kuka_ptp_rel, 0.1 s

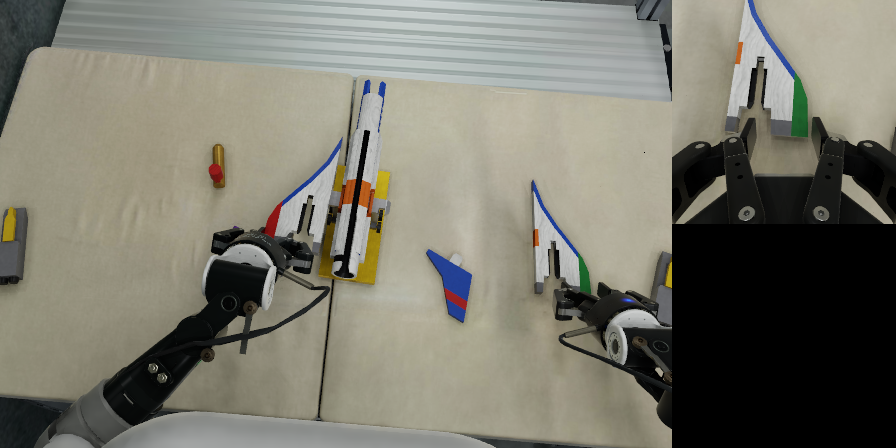R joints -20 -55 52 -90 19 22 25, 415 -379 41, 60 4 -80, 6 -100 0, 53. L joints -20 8 -39 -101 -82 36 -76, 436 88 109, 59 -7 -80, 15 99 3, 39. Camera 98 -28 962, 39 3 -92, 8 -100 0

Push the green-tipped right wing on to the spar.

R: PTP_REL {A1 -0.08, A2 0.03, A3 0.01, A4 0.20, A5 0.00, A6 0.05, A7 0.12}
R: GRIP(54.0)
L: GRIP(0.0)
